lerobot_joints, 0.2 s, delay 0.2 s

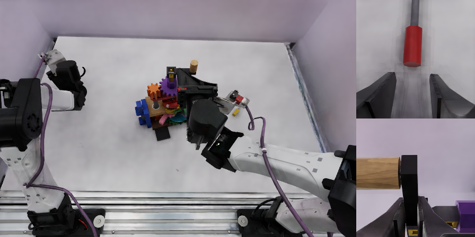R joints 52 89 46 44 51 90, 362 -24 267, 100 1 1, 1 1 -100, 10. L joints 4 124 62 38 -37 -15, 509 436 34, 68 65 -33, 69 -72 0, 29. Camera -2 3 704, 46 -3 -89, 0 -100 3
{"right_j1.pos": 51.7, "right_j2.pos": 88.8, "right_j3.pos": 45.9, "right_j4.pos": 43.6, "right_j5.pos": 51.2, "right_j6.pos": 89.9, "right_grip.pos": 11, "left_j1.pos": 3.7, "left_j2.pos": 123.8, "left_j3.pos": 61.5, "left_j4.pos": 37.9, "left_j5.pos": -37.0, "left_j6.pos": -15.1, "left_grip.pos": 34}

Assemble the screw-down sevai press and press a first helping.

{"right_j1.pos": 51.7, "right_j2.pos": 88.6, "right_j3.pos": 45.9, "right_j4.pos": 43.2, "right_j5.pos": 51.0, "right_j6.pos": 89.8, "right_grip.pos": 0, "left_j1.pos": 3.7, "left_j2.pos": 123.8, "left_j3.pos": 61.5, "left_j4.pos": 37.9, "left_j5.pos": -37.0, "left_j6.pos": -15.1, "left_grip.pos": 34}
